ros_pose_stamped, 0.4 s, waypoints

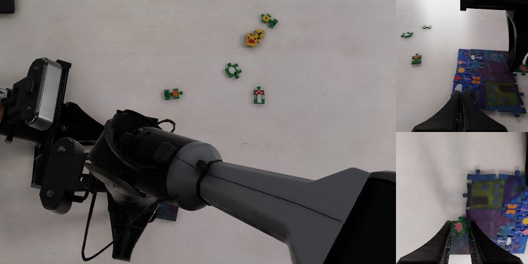R 193 18 24, 1 -1 -100, 98 -18 1, 18. L 278 62 11, -10 -89 -44, -99 10 2, 1. Camera 19 -10 831, 31 -6 -95, -1 -100 6
right_pose: {position: {x: 0.1934, y: 0.0178, z: 0.0239}, orientation: {x: 0.769, y: 0.640, z: 0.000, w: 0.006}}
right_gripper: {position: 0.0176}
left_pose: {position: {x: 0.2781, y: 0.0624, z: 0.0111}, orientation: {x: 0.572, y: -0.625, z: 0.350, w: 0.399}}
left_gripper: {position: 0.0014}

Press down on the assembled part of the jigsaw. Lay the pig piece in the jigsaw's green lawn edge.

right_pose: {position: {x: 0.1909, y: 0.0195, z: 0.0182}, orientation: {x: 0.766, y: 0.643, z: -0.005, w: 0.006}}
right_gripper: {position: 0.0135}
left_gripper: {position: 0.0011}
